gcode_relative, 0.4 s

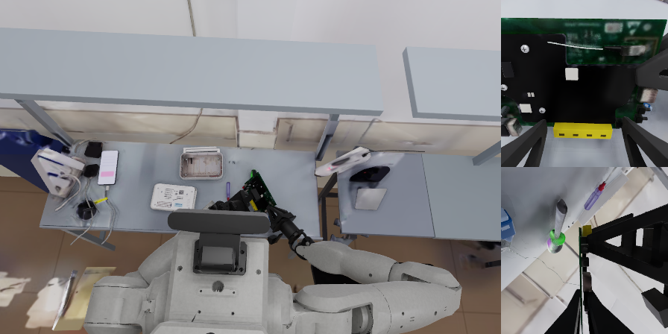R 380 -130 82, 74 65 -18, -37 62 69, 7. L 398 -65 55, 37 -61 -70, -86 -52 -1, 71. Camera 13 -48 1372, 38 0 -92, 5 -100 2

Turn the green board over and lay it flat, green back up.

T1 G91 G1 X0.0 Y-1.8 Z-0.4 A2.7 B1.8 C-0.2 S0.0
T2 G91 G1 X-10.8 Y13.9 Z26.6 A0.0 B0.0 C0.0 S71.8
